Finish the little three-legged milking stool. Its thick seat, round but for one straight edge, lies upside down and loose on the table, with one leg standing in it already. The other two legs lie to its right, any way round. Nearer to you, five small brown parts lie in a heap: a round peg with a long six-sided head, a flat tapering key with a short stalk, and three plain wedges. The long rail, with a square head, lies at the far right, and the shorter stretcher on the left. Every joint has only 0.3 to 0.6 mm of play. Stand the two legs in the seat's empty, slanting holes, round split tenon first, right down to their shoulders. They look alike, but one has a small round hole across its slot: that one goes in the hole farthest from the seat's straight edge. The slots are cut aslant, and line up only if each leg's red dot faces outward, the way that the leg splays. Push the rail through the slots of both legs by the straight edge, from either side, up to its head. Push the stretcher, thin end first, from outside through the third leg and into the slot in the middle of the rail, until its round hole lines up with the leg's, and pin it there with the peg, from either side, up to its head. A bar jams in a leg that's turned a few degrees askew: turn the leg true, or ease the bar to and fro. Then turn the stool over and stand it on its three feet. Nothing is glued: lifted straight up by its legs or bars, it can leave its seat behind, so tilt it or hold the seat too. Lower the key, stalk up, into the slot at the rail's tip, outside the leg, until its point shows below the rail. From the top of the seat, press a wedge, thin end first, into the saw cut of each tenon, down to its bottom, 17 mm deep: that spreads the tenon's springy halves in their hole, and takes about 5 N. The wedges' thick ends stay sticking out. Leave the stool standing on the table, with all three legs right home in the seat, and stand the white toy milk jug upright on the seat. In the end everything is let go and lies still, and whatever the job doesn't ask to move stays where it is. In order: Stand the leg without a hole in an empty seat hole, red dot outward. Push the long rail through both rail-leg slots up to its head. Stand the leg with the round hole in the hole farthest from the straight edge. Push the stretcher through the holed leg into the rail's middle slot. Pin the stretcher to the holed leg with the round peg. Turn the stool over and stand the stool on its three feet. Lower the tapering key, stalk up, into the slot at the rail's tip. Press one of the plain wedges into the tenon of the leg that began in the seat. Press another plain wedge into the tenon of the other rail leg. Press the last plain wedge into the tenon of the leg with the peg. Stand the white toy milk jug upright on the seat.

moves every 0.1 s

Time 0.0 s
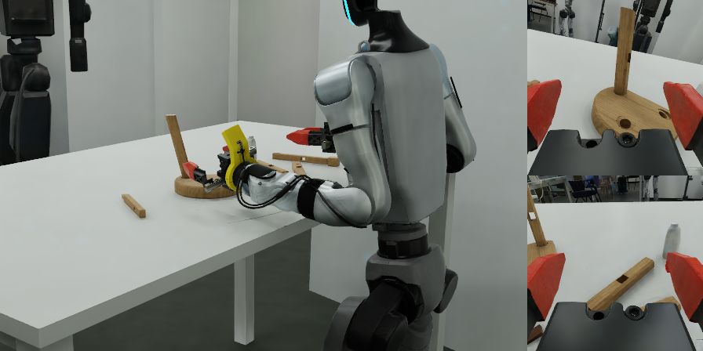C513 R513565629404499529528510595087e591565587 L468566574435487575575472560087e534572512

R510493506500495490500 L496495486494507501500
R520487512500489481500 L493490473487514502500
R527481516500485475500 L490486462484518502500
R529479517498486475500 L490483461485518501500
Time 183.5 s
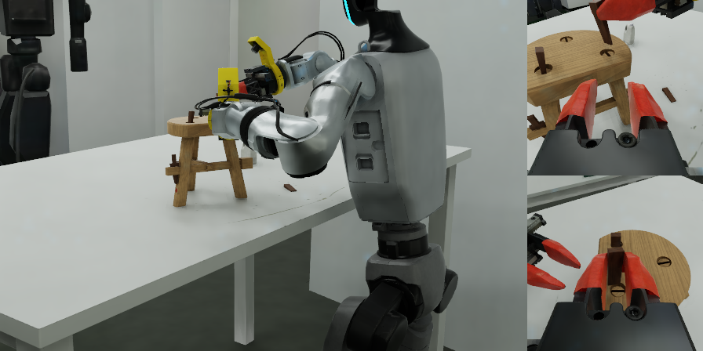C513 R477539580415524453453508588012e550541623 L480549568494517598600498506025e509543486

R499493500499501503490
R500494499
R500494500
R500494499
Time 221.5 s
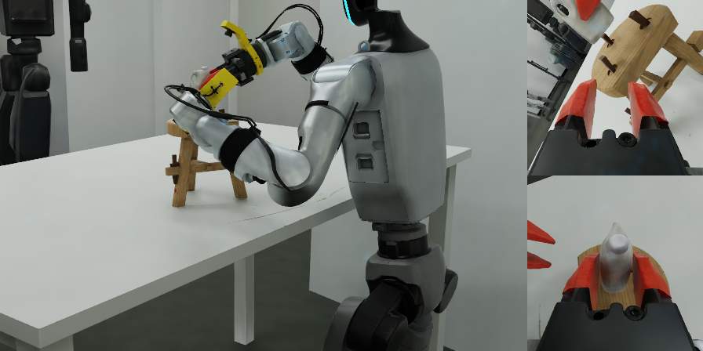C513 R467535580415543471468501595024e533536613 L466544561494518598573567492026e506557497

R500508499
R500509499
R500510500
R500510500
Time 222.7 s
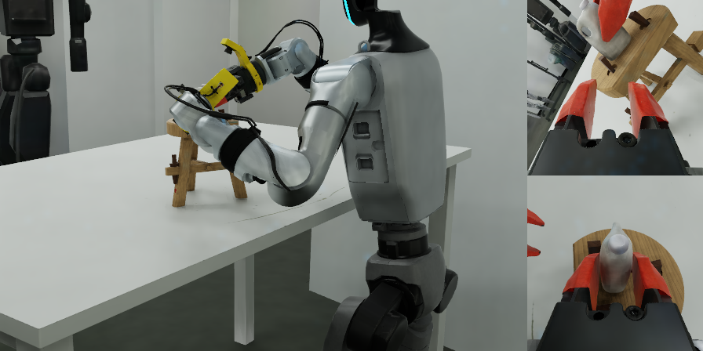C513 R467543580415543470468501595024e536541613 L466544561494518598573567492026e506557497

R501508501
R502508501
R500500500500500500490
hold
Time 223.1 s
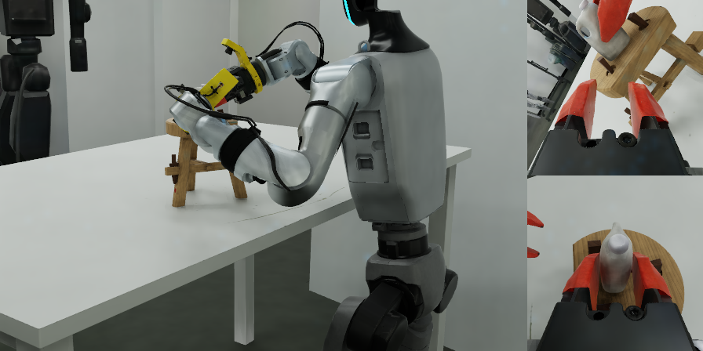C513 R467543580414541470468501595024e536542613 L466544561494518598573567492026e506557497

hold
hold
hold
hold
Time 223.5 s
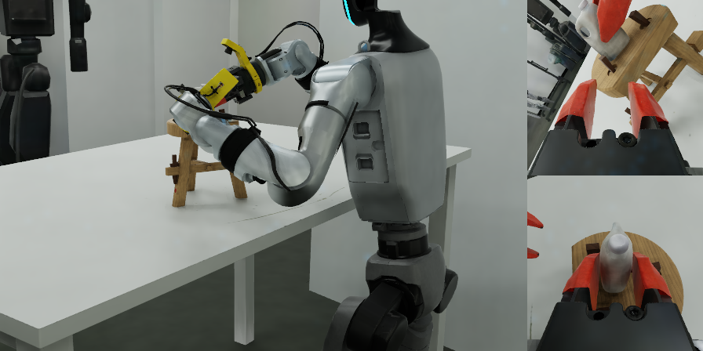C513 R466543580414541470468501595024e536542613 L466544561494518598573567492026e506557497

R501501500500500500524
R501501500500500500524
R500501500500500500517
hold
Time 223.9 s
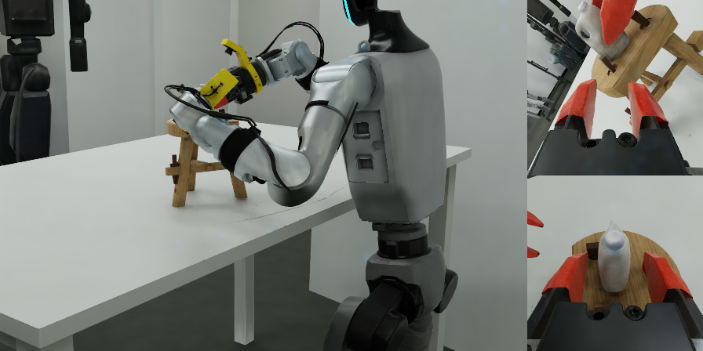C513 R467543580414541470468501595047e536542613 L466544561494518598574567492026e506557497

hold
hold
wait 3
R508497502
R515493505
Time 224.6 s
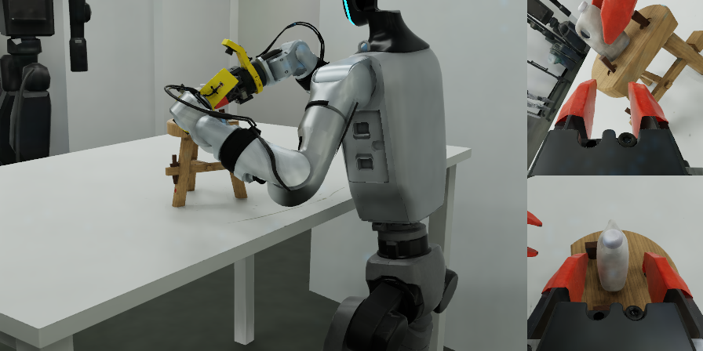C513 R467543580414541471468501595047e537542614 L466544561494518598574567492026e506557497

R521489506
R522488506
R522489505
R520490504
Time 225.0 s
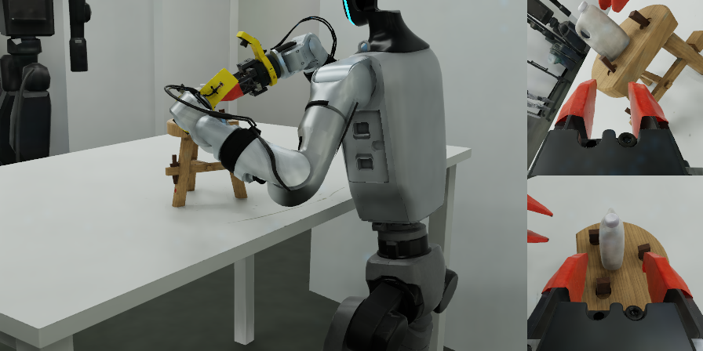C513 R474539583414541471468500595047e540542616 L466544561494518598574567492026e506557497

R517491503
R518489504
R521487506
R516491503
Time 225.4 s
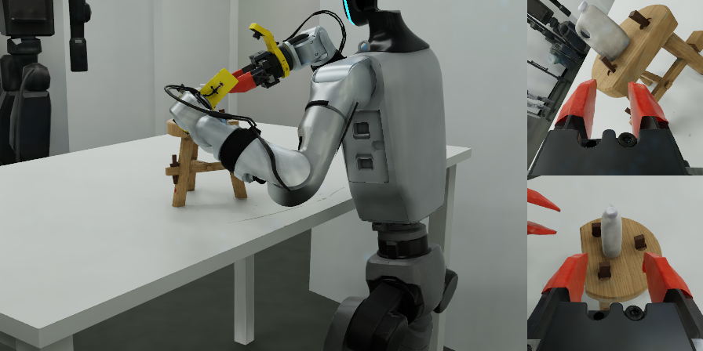C513 R480536585414541471469500595047e542540619 L466544561494518598574567492026e506557497

R509495500
R503498498
hold
hold
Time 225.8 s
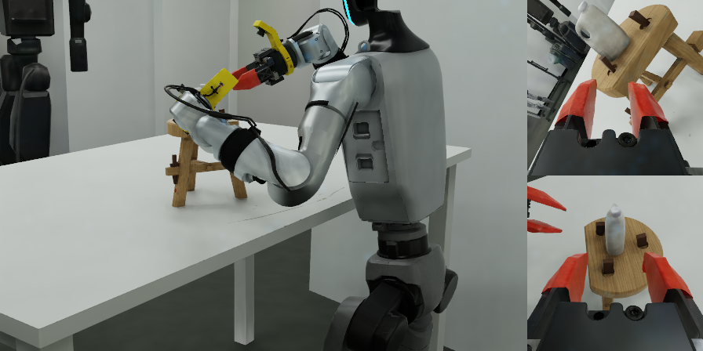C513 R481535585414541470468501595047e543540620 L466544561494518598574567492026e506557497

hold
hold
hold
hold
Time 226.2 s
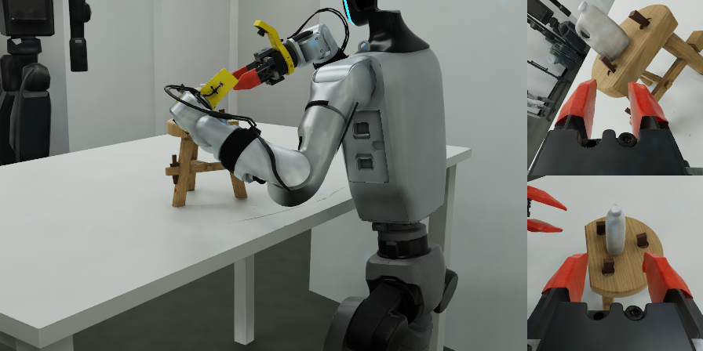C513 R482535585414541470467501595047e543540620 L466544561494518598574567492026e506557497

hold
hold
hold
hold
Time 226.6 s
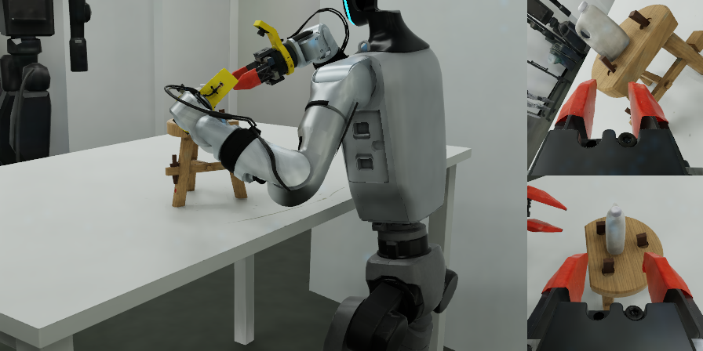C513 R482535585414541470467501595047e543540620 L466544561494518598574567492026e506557497

hold
hold
hold
hold
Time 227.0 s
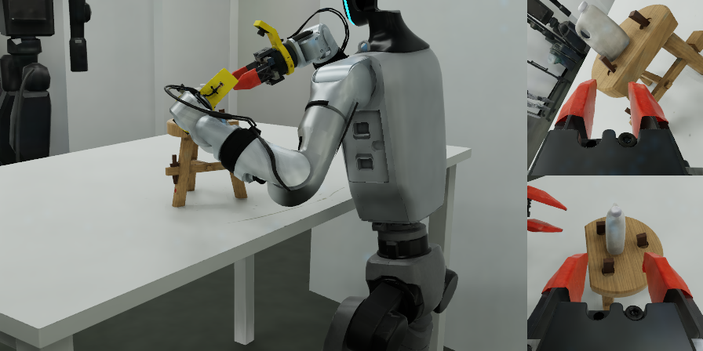C513 R482535585414541470467501595047e543540620 L466544561494518598574567492026e506557497

done
